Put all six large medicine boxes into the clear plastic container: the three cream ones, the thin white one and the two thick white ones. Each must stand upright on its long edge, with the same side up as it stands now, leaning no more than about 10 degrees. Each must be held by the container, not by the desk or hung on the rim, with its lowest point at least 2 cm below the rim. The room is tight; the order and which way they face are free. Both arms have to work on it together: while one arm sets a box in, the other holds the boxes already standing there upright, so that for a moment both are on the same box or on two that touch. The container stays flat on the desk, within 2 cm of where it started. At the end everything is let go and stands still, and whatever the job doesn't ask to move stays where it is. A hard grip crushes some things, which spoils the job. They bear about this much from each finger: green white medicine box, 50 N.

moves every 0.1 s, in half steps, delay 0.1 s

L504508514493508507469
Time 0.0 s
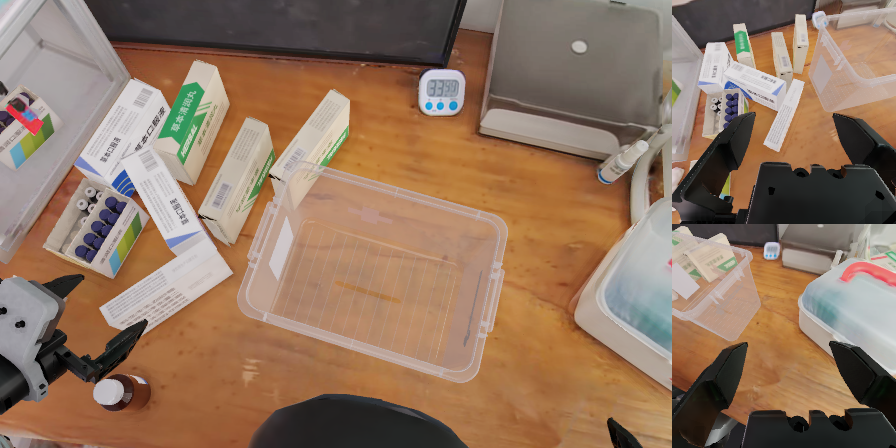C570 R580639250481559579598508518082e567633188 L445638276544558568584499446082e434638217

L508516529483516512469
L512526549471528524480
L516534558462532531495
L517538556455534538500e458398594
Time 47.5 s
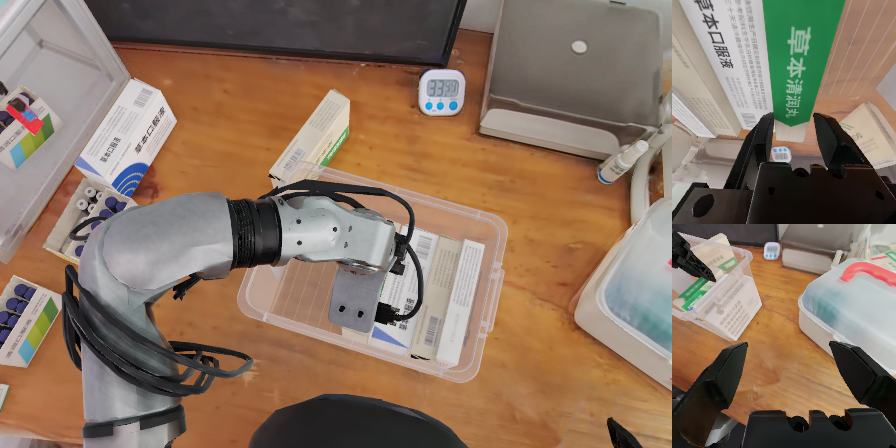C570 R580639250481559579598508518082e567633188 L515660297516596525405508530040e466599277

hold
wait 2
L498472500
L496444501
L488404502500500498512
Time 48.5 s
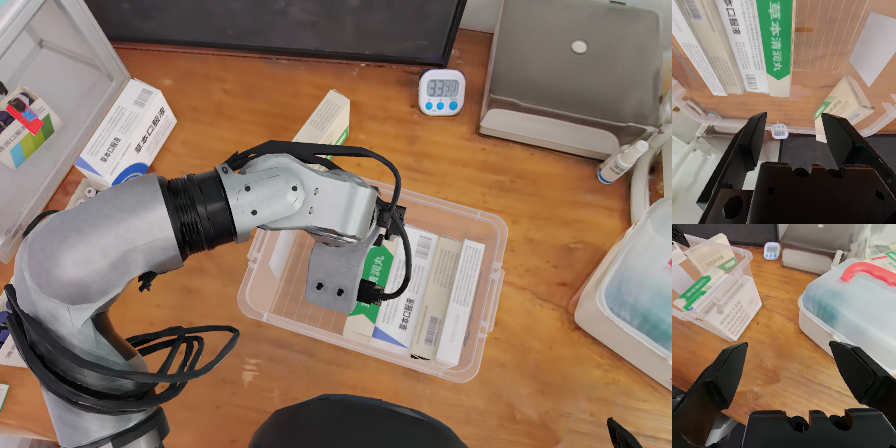C570 R580639250481559579598508518082e567633188 L507640301518594529405509531061e458590273

L375480563524508501500
L373494563525506503500
L369504562525504505500
L364516558521502509500
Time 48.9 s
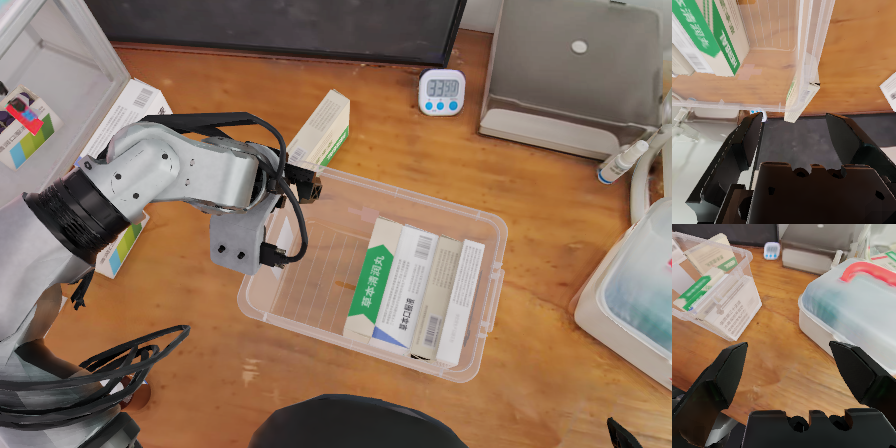C570 R580639250481559579598508518082e567633188 L485637312520589540406506534066e444592267

L362520558520502512500
L360524557516500514500
L356526555516500516500
L355530551515502518500
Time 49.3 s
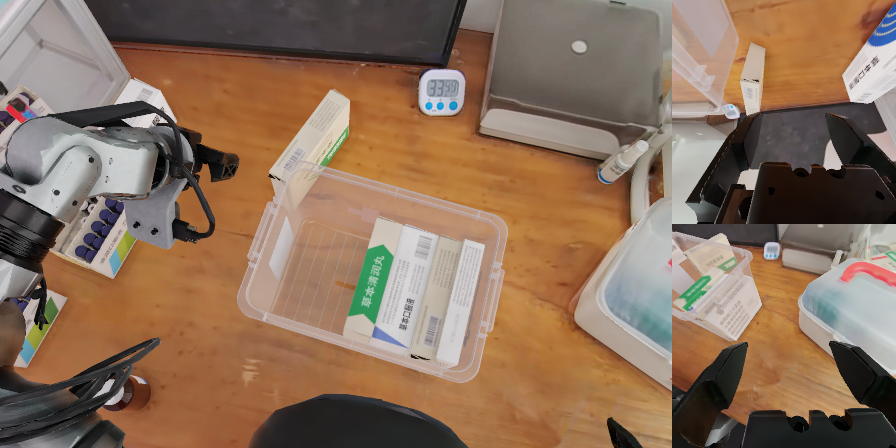C570 R580639250481559579598508518082e567633188 L462640321517585550406498535066e437595262

L351534548513502521500e492526499
L352546540509504521500e499530506
L358546537509506521500
L395542530510508517500
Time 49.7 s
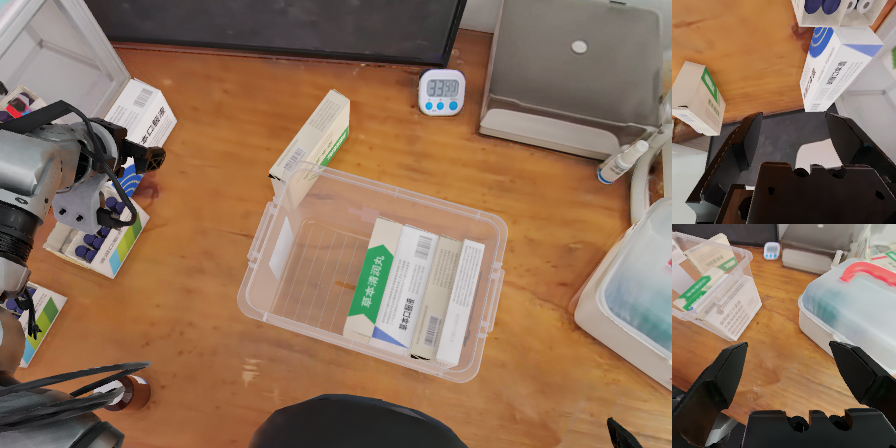C570 R580639250481559579598508518082e567633188 L438648328510584554408488536066e436600261

L417552515504506516500
L454532506503504510500
L476512503503502506500
L486500498
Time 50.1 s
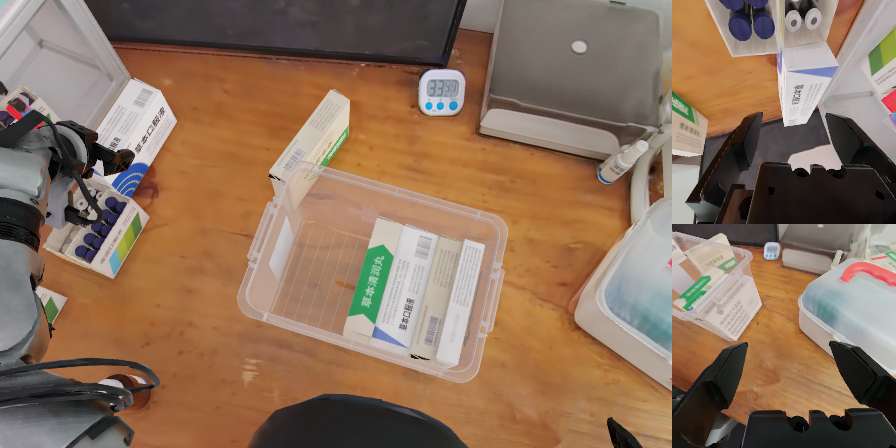C570 R580639250481559579598508518082e567633188 L427655331508582556410481540066e438605264

L487504496
L487506496
L487506496
L492504497
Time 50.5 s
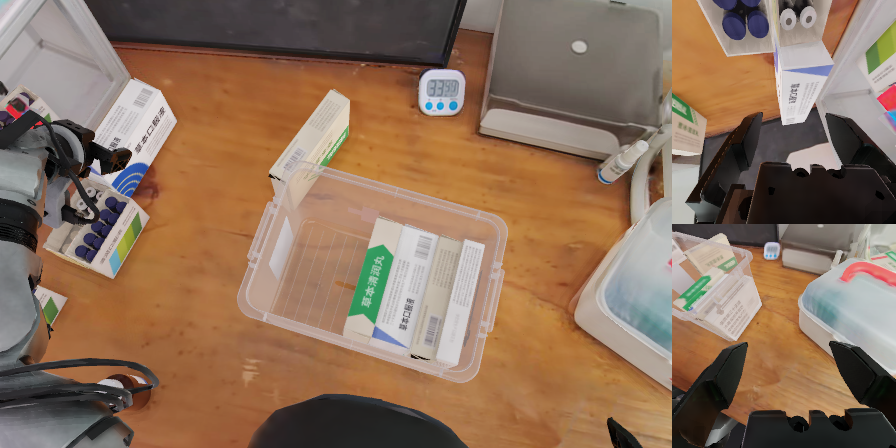C570 R580639250481559579598508518082e567633188 L426655331507582557410481539066e438605264

L498502498
hold
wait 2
L497518506506500497500
L494536513510500497500
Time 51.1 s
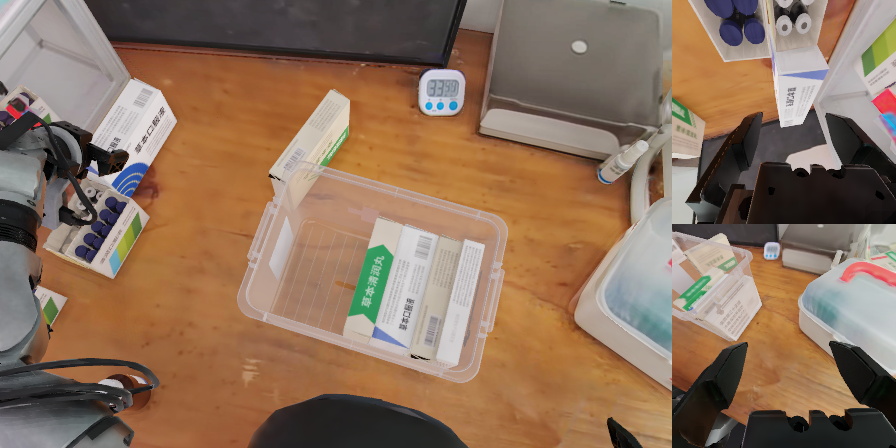C570 R580639250481559579598508518082e567633188 L425656331506583556410480540066e438606264

L496546515511500494500
L500538516511500494500
L499520510508498497500
L499502508506498497500
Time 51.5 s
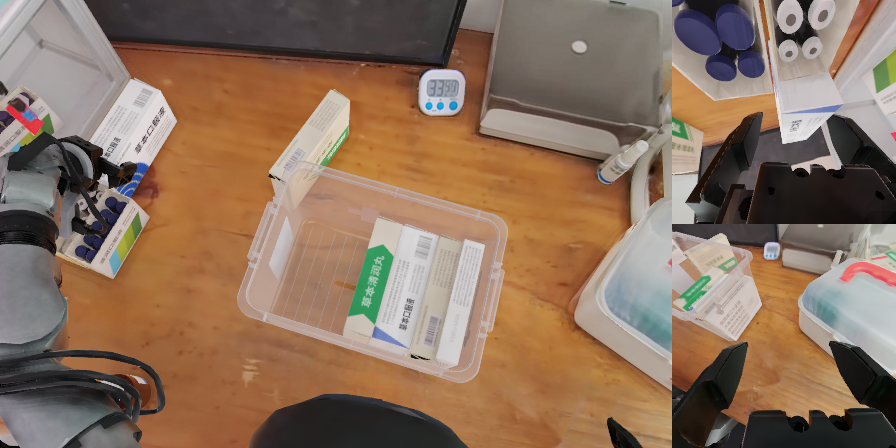C570 R580639250481559579598508518082e567633188 L425665332508581558411480540066e439611265

L506490503504498497492
L514490500502498500492
L522490499502500498489
L526492501501500496493
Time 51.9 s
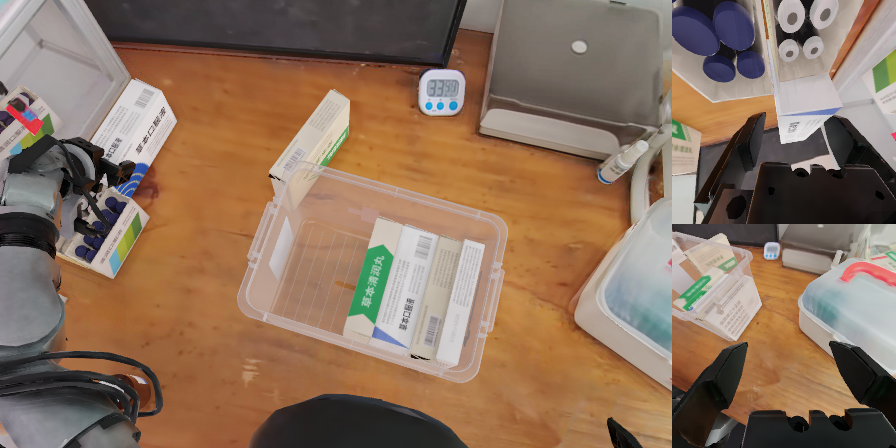C570 R580639250481559579598508518082e567633188 L425664332507580559410479539058e439611265

L518492502501500496491e500482502
L510492503502500498494e503484504
L500498500500498498460
L496506497500498500460
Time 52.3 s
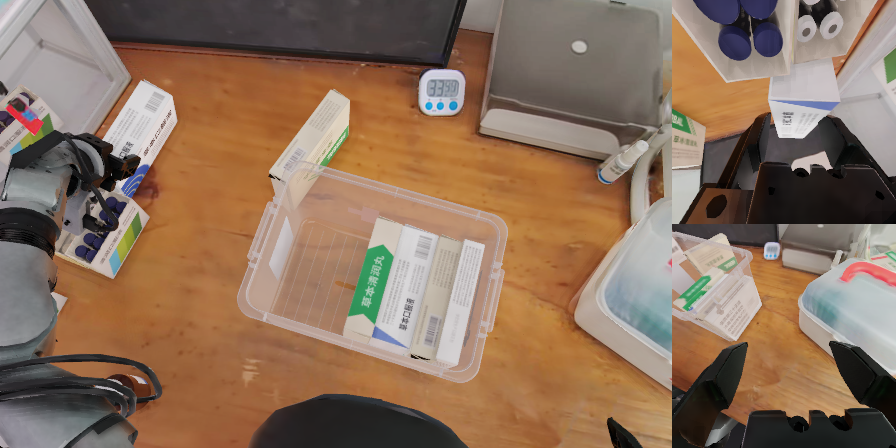C570 R580639250481559579598508518082e567633188 L428663332508580560411479540046e438608265

L498502498500498498460
L498502498500498500460
L498502498498498500460
L506490497
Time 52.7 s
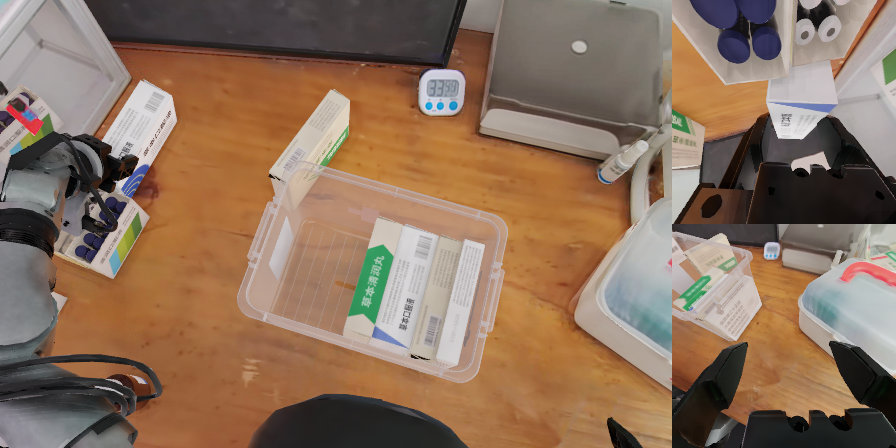C570 R580639250481559579598508518082e567633188 L428663332508579560410480539045e438608265

L512478498
L512478500
L507484505
L501490504
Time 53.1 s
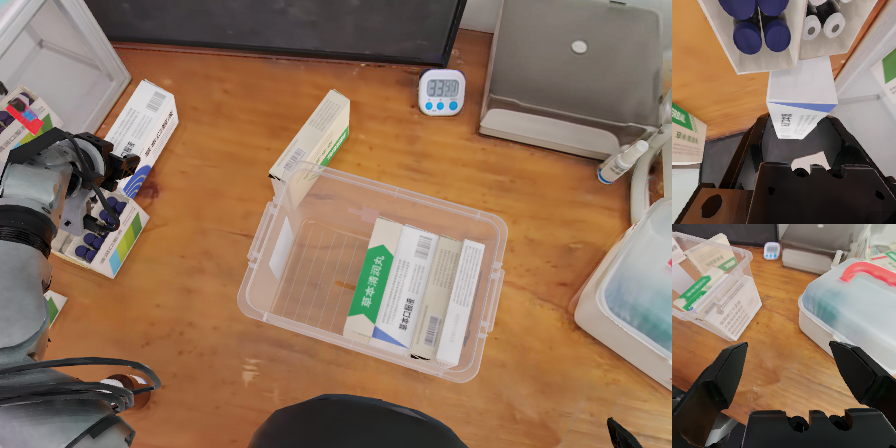C570 R580639250481559579598508518082e567633188 L429661331508581558410481538045e438606264

L503490506
L501490508
L501490508
L501490508
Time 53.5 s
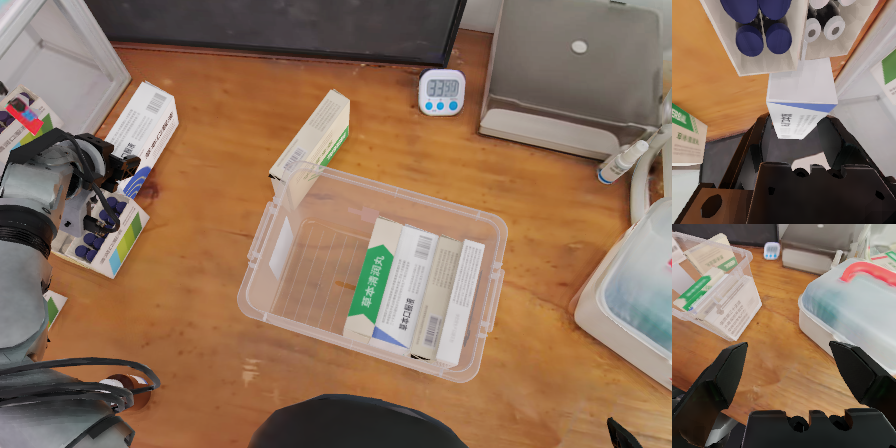C570 R580639250481559579598508518082e567633188 L429661331507581558410480539045e438606264

L503492506
L503494504
hold
hold
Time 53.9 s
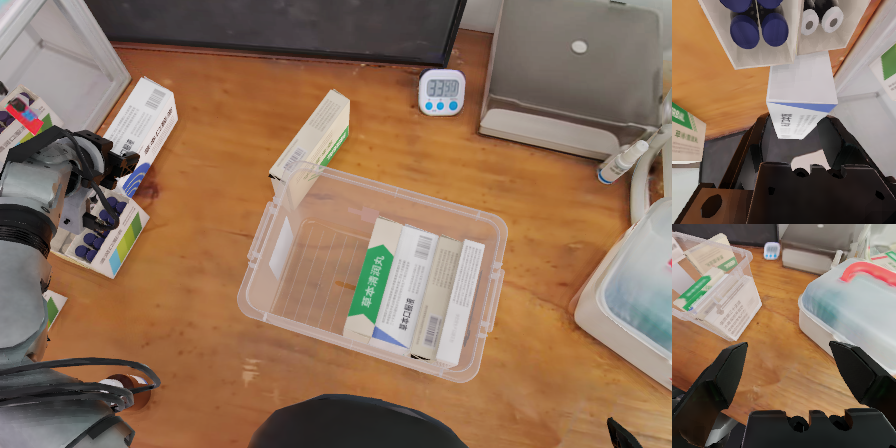C570 R580639250481559579598508518082e567633188 L429660332507580559410480538045e438605264

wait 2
L526498495500500498490
L549496492499498496490
L572498482499494494490
L584504477497494492490
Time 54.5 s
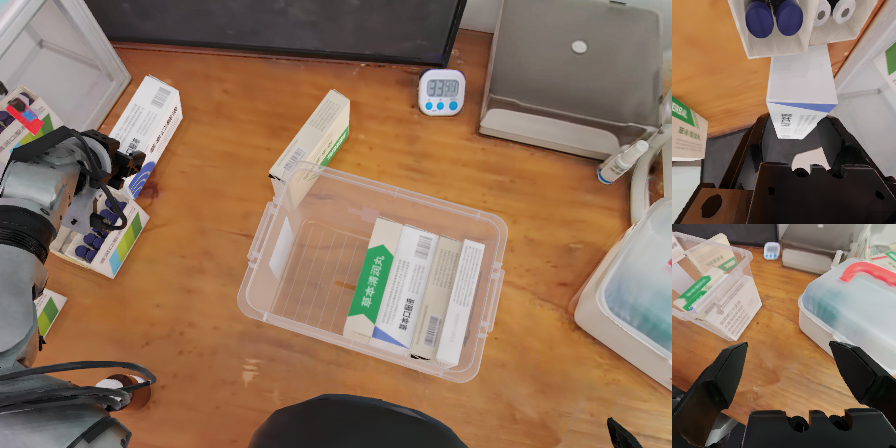C570 R580639250481559579598508518082e567633188 L433659331507580560410479537045e437604263

L582504467496492488490
L582504461496490486490
L574504452496488486490
L573506444494488485490
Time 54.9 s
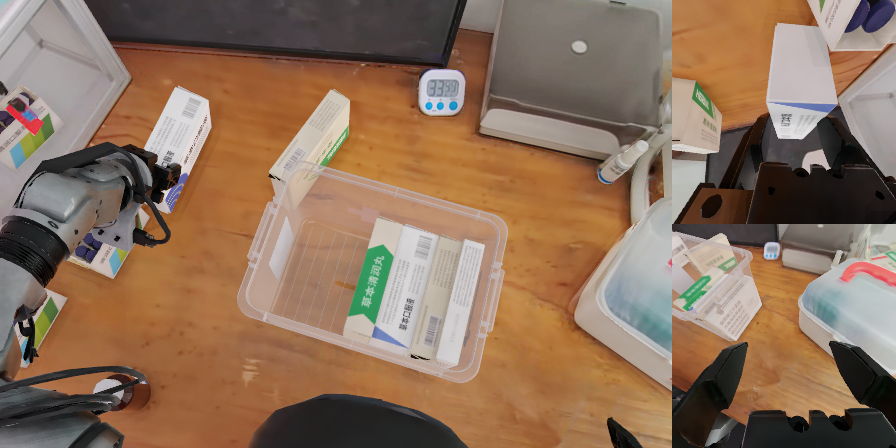C570 R580639250481559579598508518082e567633188 L445659326507580560407484532045e434602260

L560510436494486485490
L555512430494486483490
L545514426496486484490
L540514422496486484490
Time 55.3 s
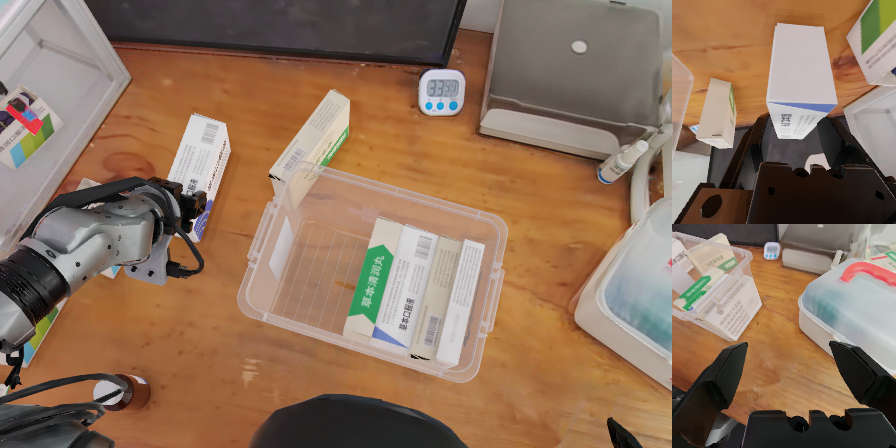C570 R580639250481559579598508518082e567633188 L453660315507580559403491523045e431601255

L531516425496488484490
L525520428494490487490
L516516454497494490490
L513512474497498494490
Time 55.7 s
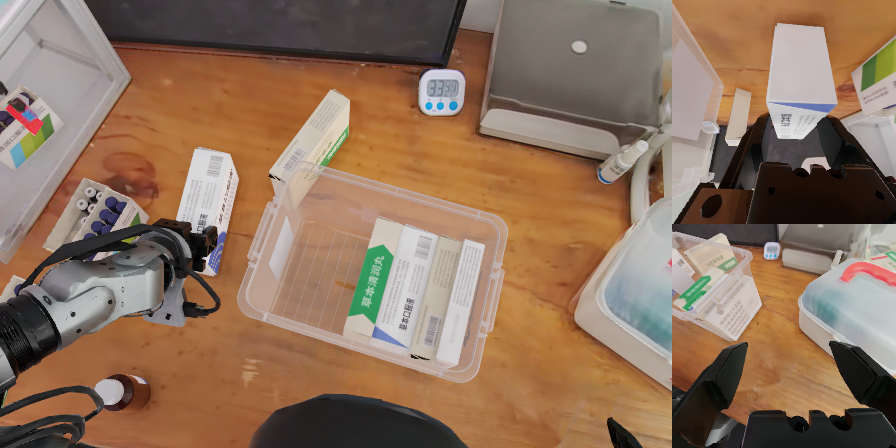C570 R580639250481559579598508518082e567633188 L457662304508580559401498516045e429599249

L507508489
L503508492
L503508492
L503508492
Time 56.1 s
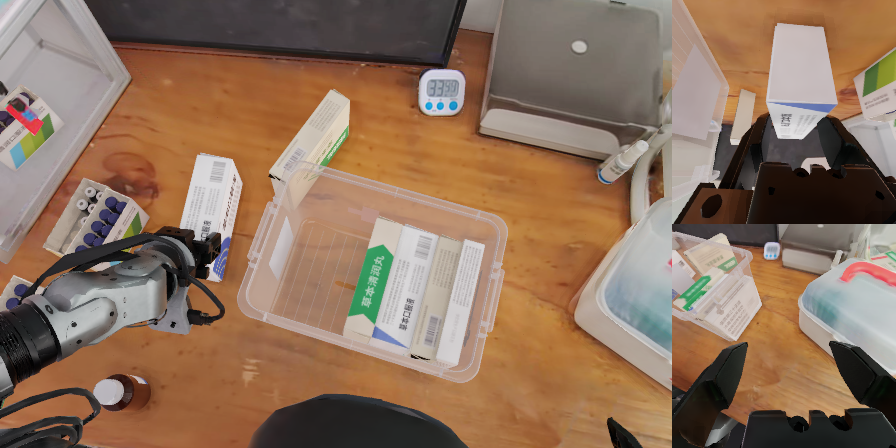C570 R580639250481559579598508518082e567633188 L458662303509580559401500515045e429599248

L503506492
L501504496
hold
hold
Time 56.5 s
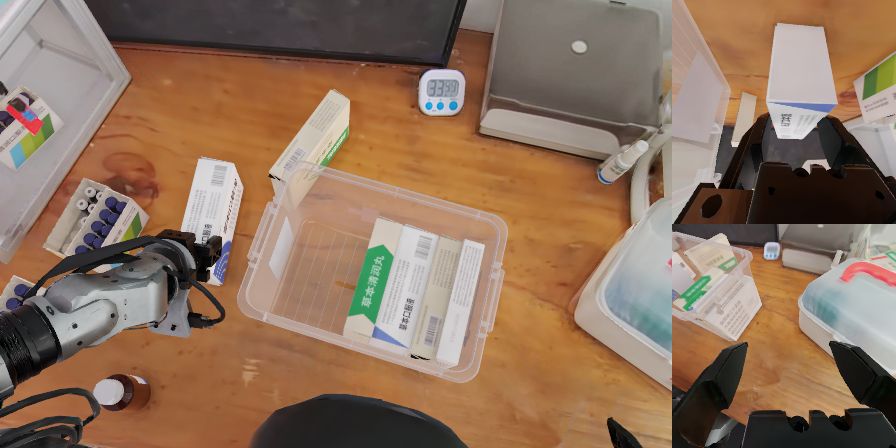C570 R580639250481559579598508518082e567633188 L458663302509581558401500515045e429599248

hold
L500500498498500500520
L500500500498500500520
L500500500500500500517
hold
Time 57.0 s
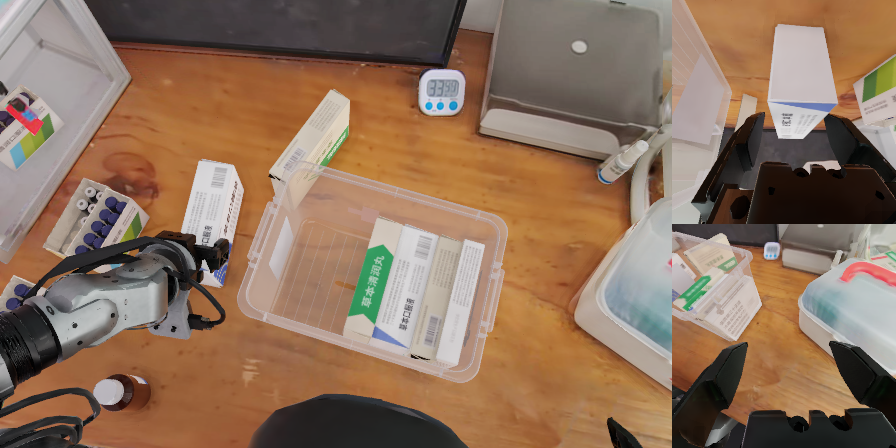C570 R580639250481559579598508518082e567633188 L458664301509581557401501515062e429599248

hold
hold
hold
L500476500496502501500
L500454500490502499500
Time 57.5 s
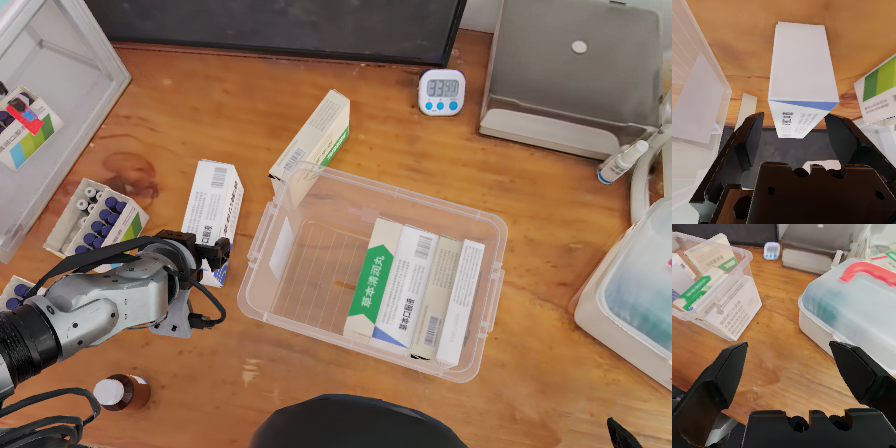C570 R580639250481559579598508518082e567633188 L458663302509581558401501515063e429599249

L501442522476504499508
L502446544462504501508
L503470566454500504500
L501494572452494506500
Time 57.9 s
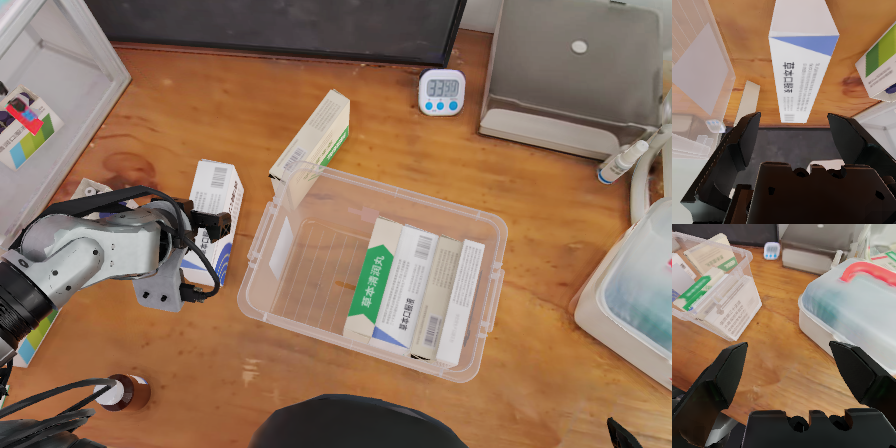C570 R580639250481559579598508518082e567633188 L460654308510588546402501519070e432598254

L495518555465490507500
L487528538476486505500
L480520519489490506500
L489510509496494503500
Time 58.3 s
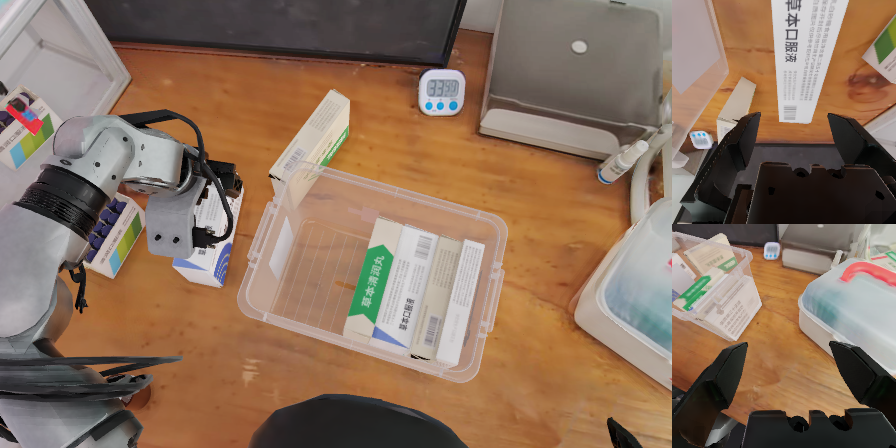C570 R580639250481559579598508518082e567633188 L461657318506596528401502516071e443601269

L488500502
hold
hold
hold
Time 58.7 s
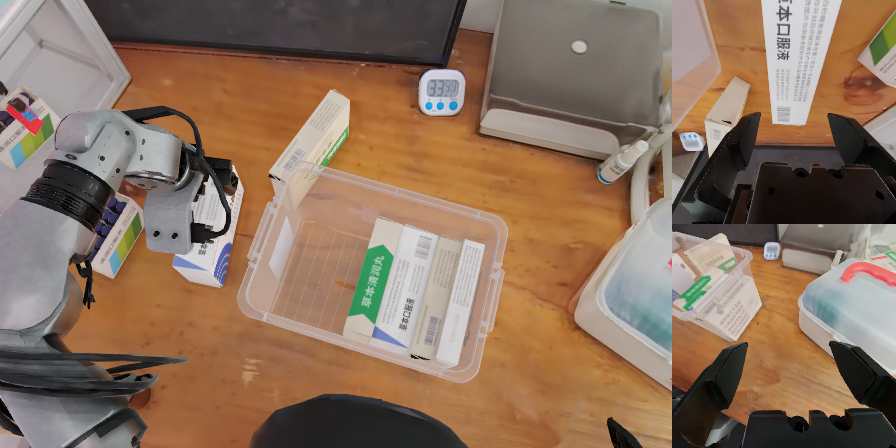C570 R580639250481559579598508518082e567633188 L459657318504596527401501513071e445601270

hold
L504516499500502500500
L508532497
L506544497
L504544499
Re500488488 L503526504
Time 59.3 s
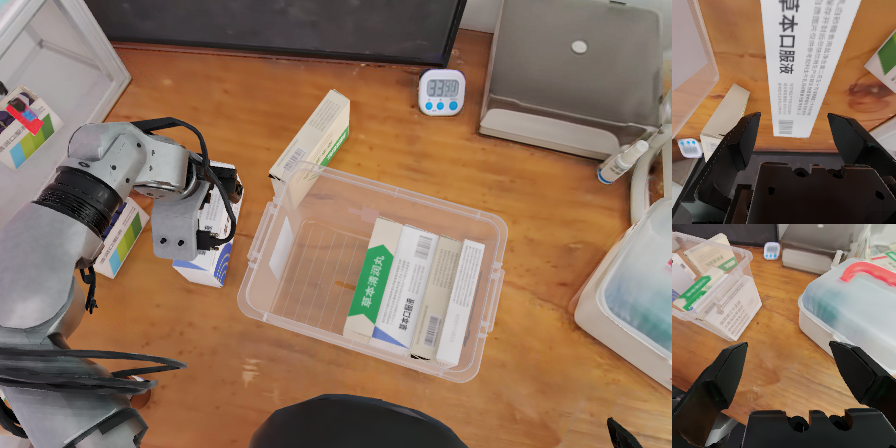C570 R580639250481559579598508518082e567633188 L460663317505596527401501514071e445603270

Re500488488 L500512502
L498502502500502502460
L498502500500502502460
L498502498500502502460
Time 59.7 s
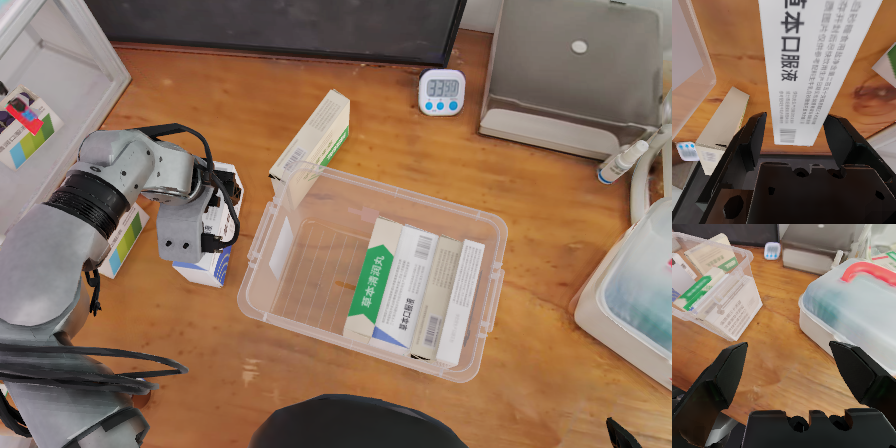C570 R580639250481559579598508518082e567632187 L461665318505596527401501515051e445604270

L498500500500500500460
L498500500500500500460
L498500500500500500460
R482502518501488504460 L502472498
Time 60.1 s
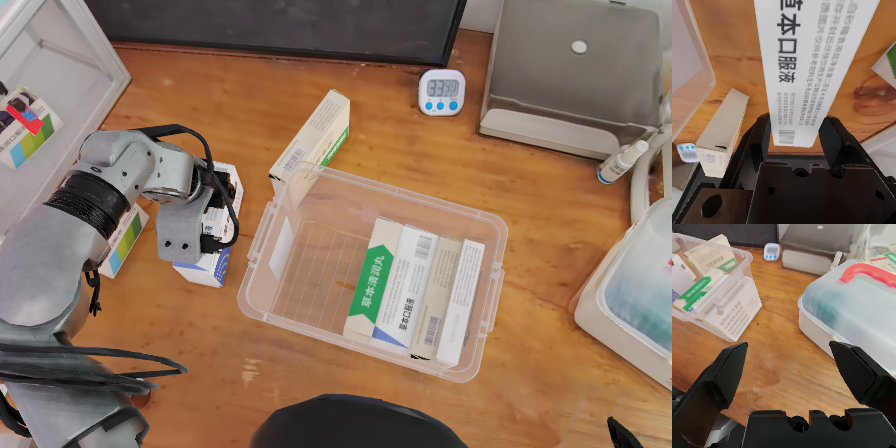C570 R580639250481558579598508518082e567632187 L460665318505596527401501515045e445604270

R465502537499478508460 L505444495501500504490
R437504559498464512460 L517404488501504506490
R420508569496458517460 L530384480499508506490
R406510571496458517471e535496568 L536370469499514506490
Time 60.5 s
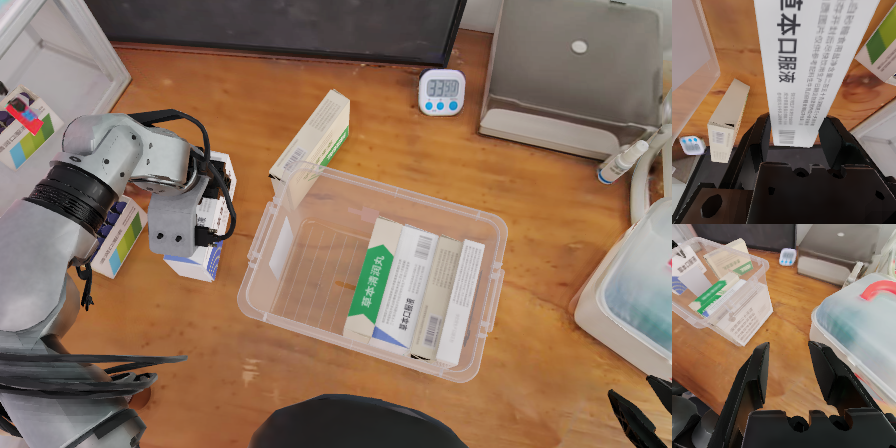C570 R573638258468556576594511532030e572632193 L461654317500596529401496515045e445599269

R402512567496460515486e530496573 L539368463499516508490
R395510558493460511500 L549374455499518506490
R392508556493462509500 L562382451500520502490e519444487
R392512551491466507500 L592414448495518493490e525454493
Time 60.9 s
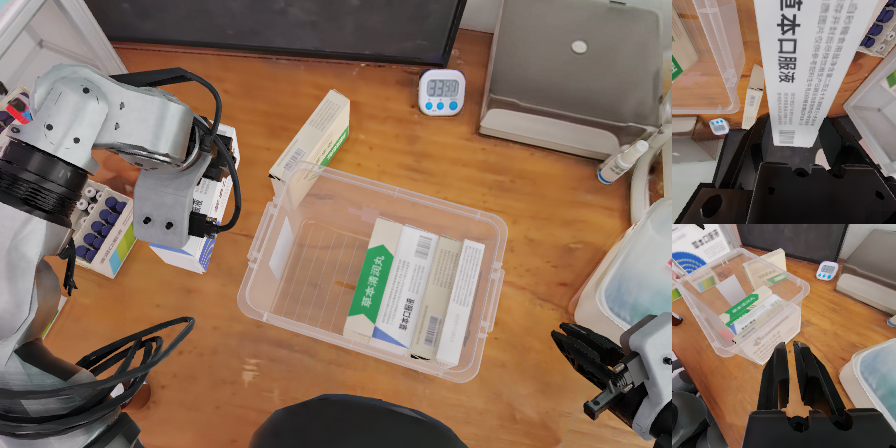C570 R557638271447553566583516553007e576632207 L467629313498595532403490523045e447589267

R391516549491468505500 L618438448492514483490
R391522543486472504500 L635472454487506478490
R390524541486474500500 L638492458484500474490
R390534537480480499500 L617504467487498478490
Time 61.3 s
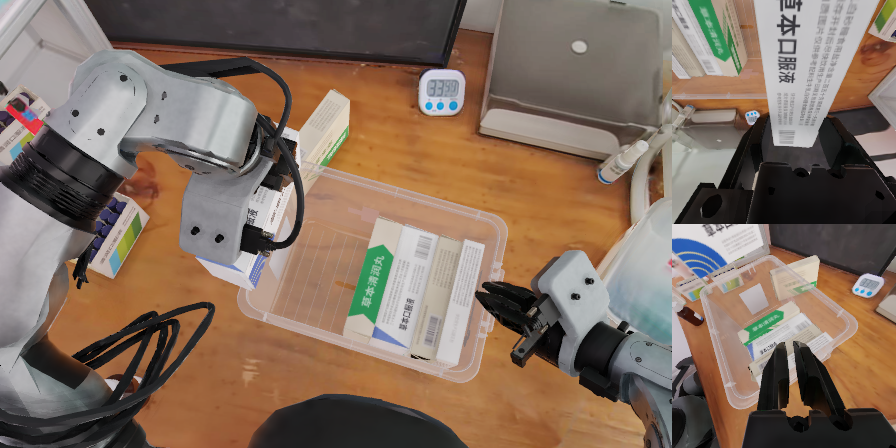C570 R538639281435553554572520567007e574633225 L487620305508595529405499531045e452582267

R391542532475482497500 L594502476491496479490
R402554521470488502500 L555498487496498486490
R415562513468494502500 L529496492497498492490
R444560507472502502500 L512496496
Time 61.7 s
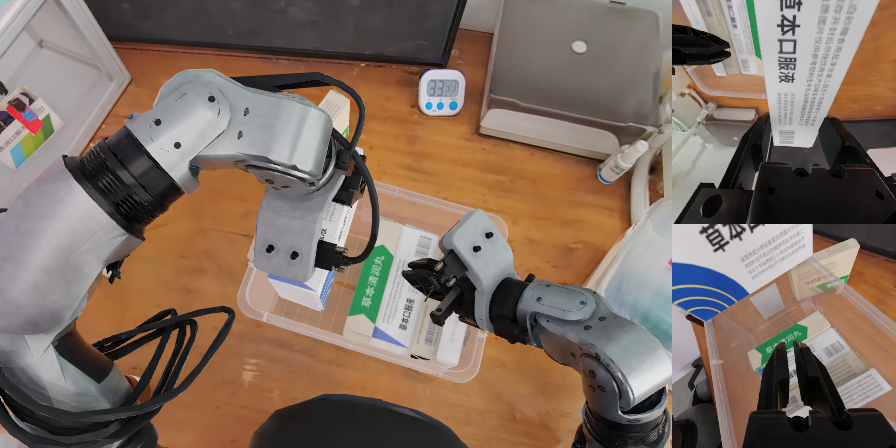C570 R521646287431560541566530569007e567633238 L500621302515596525405508529045e457581269

R462552505476504501500 L509496495
R480528503488502500500 L506496497e503490494
R488510504 L506496497e503490494
R492498503 L502496498
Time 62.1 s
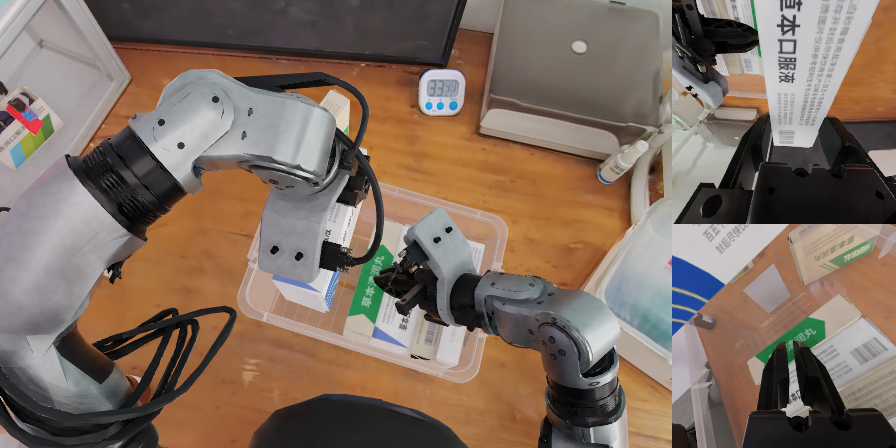C570 R516655287431564534568540562007e562636241 L501621301516596524405509529045e458581269

R490494503 L502500500
R490492503e504494503
R490492501e504494503
R490490499
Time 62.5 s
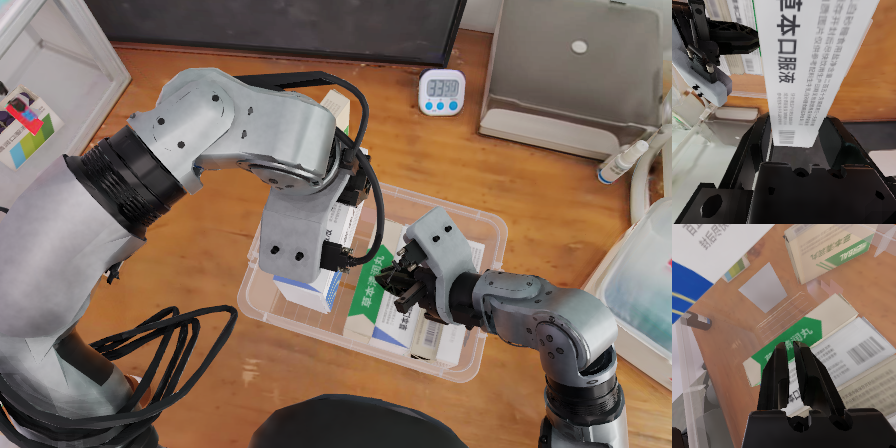C570 R516656287432565535569539561007e562636241 L501621301517596524405509529045e458580268

R494492499
R498496500
hold
hold
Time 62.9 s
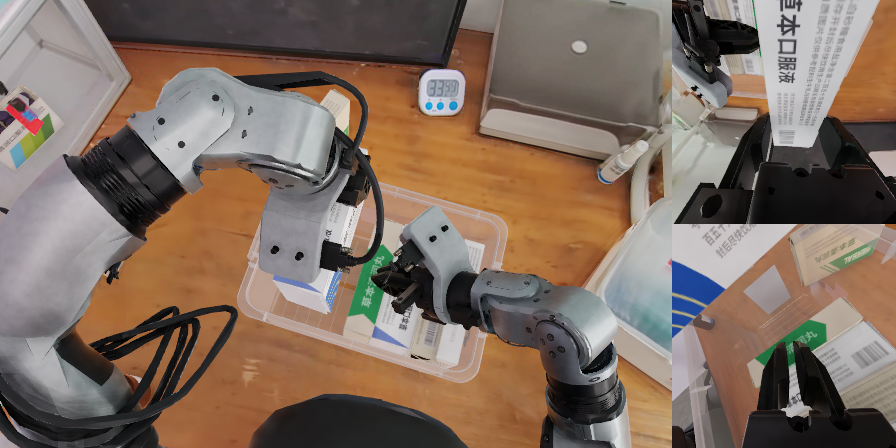C570 R515655287431564534568539563007e562635241 L501621301516596524405509529045e458580268

hold
hold
R498508502 L500520500
R496518503 L500542502500498498490
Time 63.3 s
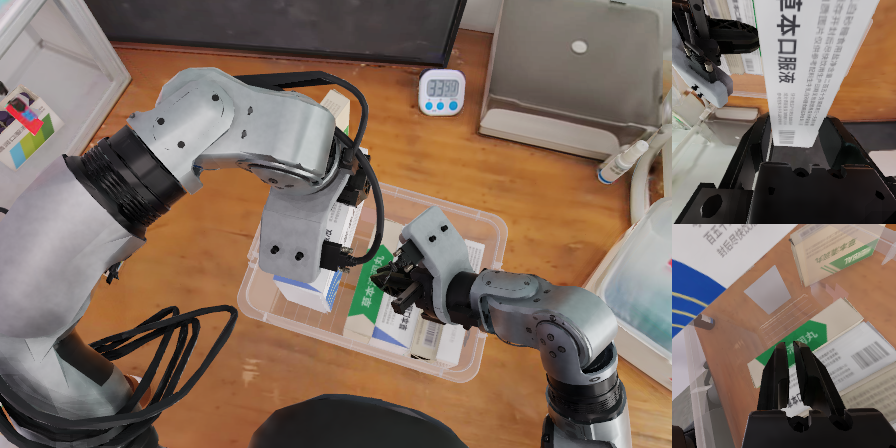C570 R515655287431564534567539563007e562635241 L501621301517596524405510529045e458580268

R498522502 L500566502
R503526504 L498574502500498500490
R502520502e519492489 L500578500500500498490
R504518501e521490491 L498580502
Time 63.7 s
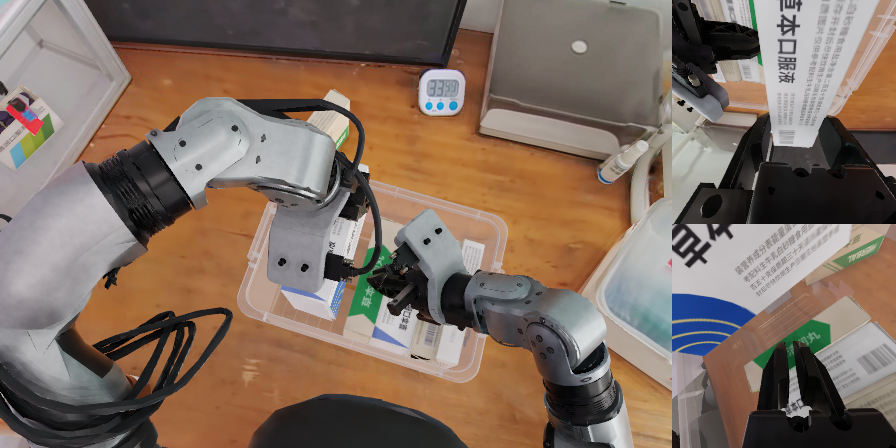C570 R514657287431564534567538564007e563636240 L502629301518596523405511528045e457583269

R500512498 L500580502501500496490
R496508497 L502580502501500496490e488548516
R501508496 L504578499501500494490e488550516
R503508496 L510570501503502492490
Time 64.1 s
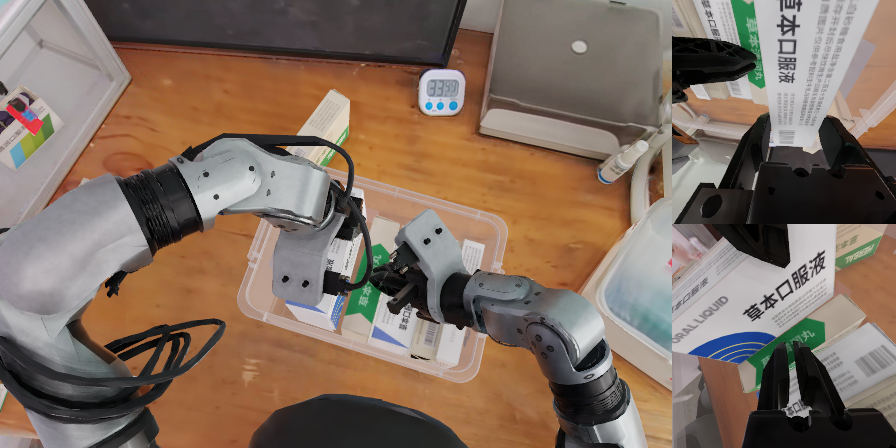C570 R514658288431563536567538564007e566634239 L501646300520596520405514527045e455590272

R503508496e512490498 L513558504505502493490
R503508496e514488498 L510560503503502496490
R501508496 L508554501
R500506498 L506550499
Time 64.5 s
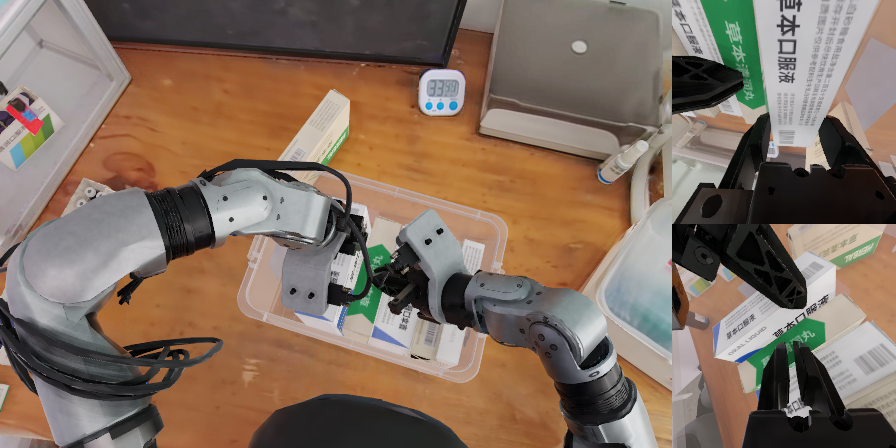C570 R514658288431563535567538564007e567633239 L503658300524595520405518527045e455597274

R503506496 L512534498
R503506496 L518522496
R503506496 L514510498
R504506497 L510504499
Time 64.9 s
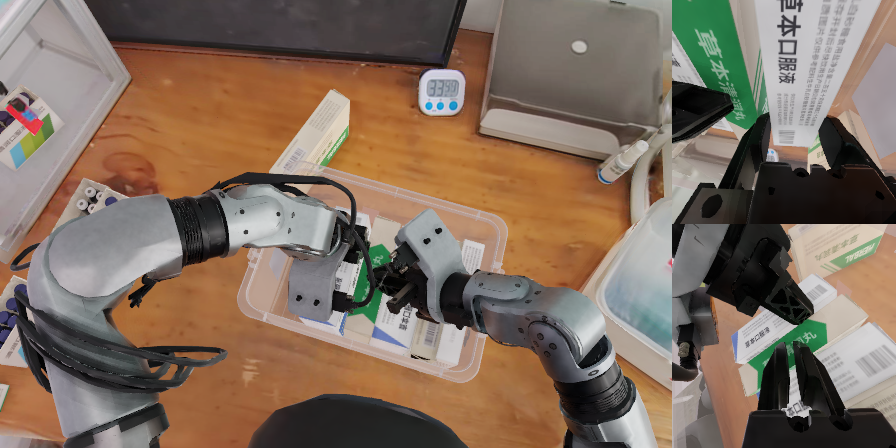C570 R514658288431563535567538563006e567633240 L504664300522595521405516528045e457600275

R502506498 L508502497
R504506497 L508502497
R504506497 L508502497
R504506497 L508500497
R504506497 L508500497
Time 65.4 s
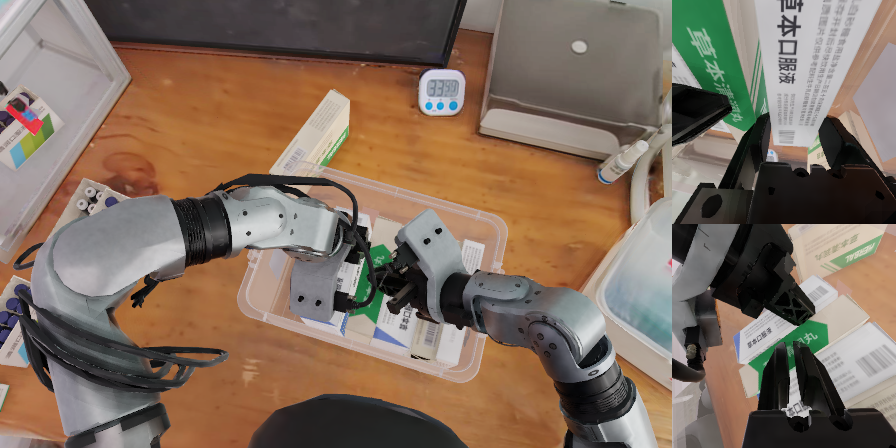C570 R514658288431563535567538563006e567633239 L504664300522595521405516527045e457600276

R504506497 L506498497
R504506497 L506498499
R504506497 L502498500502502498514
R504506497 L500498500502502498508
R504506497 L500498500500502498507
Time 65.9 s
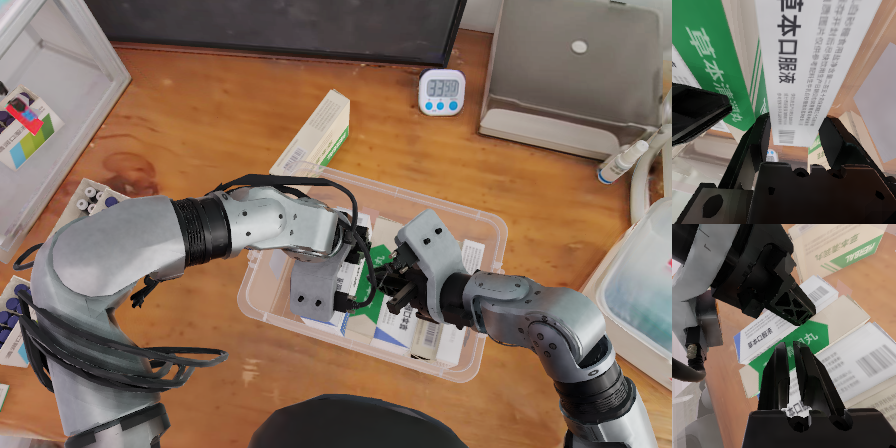C570 R514658288431563535567538563006e567633239 L505664300523595522405517527049e457600276

R504506497
R504506497
R504506497
R504506497
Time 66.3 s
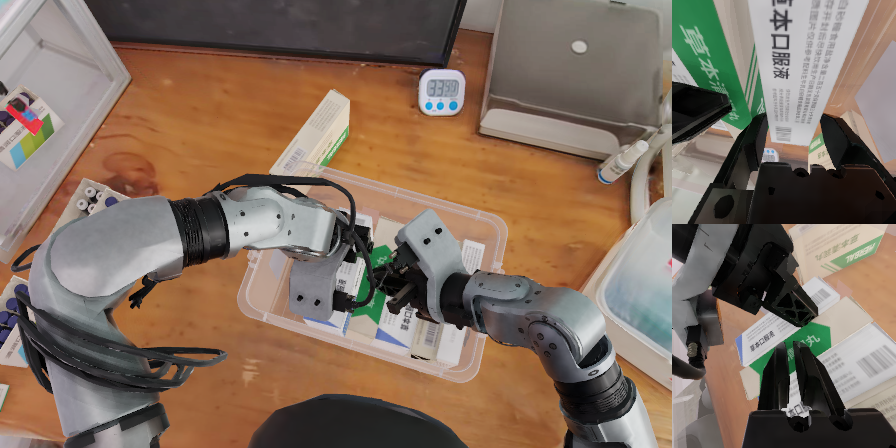C570 R514658288431563535567538563006e567633239 L505664300524595522406517528052e456600275

R504506497 L496470499
R504506497 L492442501
R504506497 L489404506498492498500
R504504499 L481388507496486497500
R504504497 L484398518488464483500
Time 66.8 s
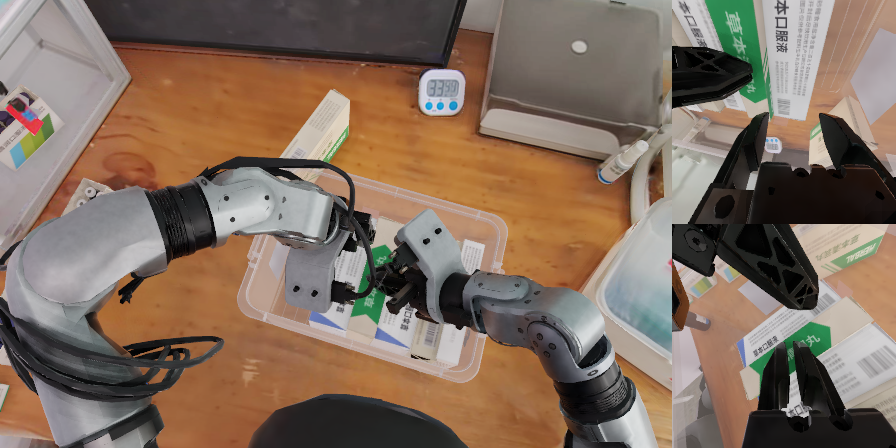C570 R514658288431563535567538564006e567633239 L505655301525594522406519528052e455596274

R504504497 L488420530480446472500
R504504497 L489446540473432465500e479512493
R504504497 L490454548471428461500e481518496
R502504498 L491464552471428461500
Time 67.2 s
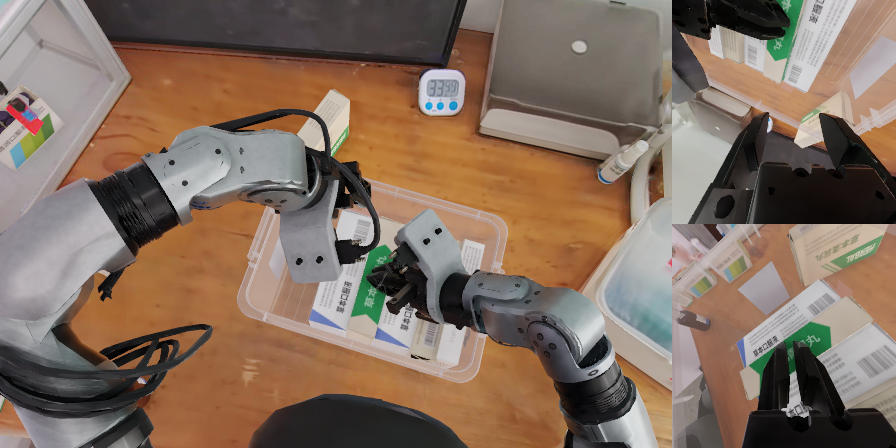C570 R514658288431563535567538564006e567633239 L503639306535591521407536496052e451592271

R502504498 L493466553473428461500
R502504498 L489478554471428461500
R504504497 L487486554469428462500
R504504497 L487492554467428462500
